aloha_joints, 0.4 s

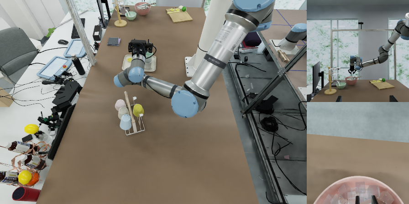R joints 95 -70 42 -62 122 82, 584 -1037 136, 2 -21 -98, -100 -7 -1, 23. L joints -60 -119 -75 -230 -126 -49, 487 243 433, -1 -100 0, -100 1 0, 83. Camera 387 1109 1013, 2 -57 -82, -100 -4 1
[-1.040, -2.076, -1.315, -4.022, -2.204, -0.862, 0.94, 1.655, -1.219, 0.728, -1.080, 2.132, 1.428, 0.26]

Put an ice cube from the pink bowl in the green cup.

[-1.040, -2.076, -1.315, -4.022, -2.204, -0.862, 0.93, 1.666, -1.231, 0.763, -1.111, 2.133, 1.416, 0.00]
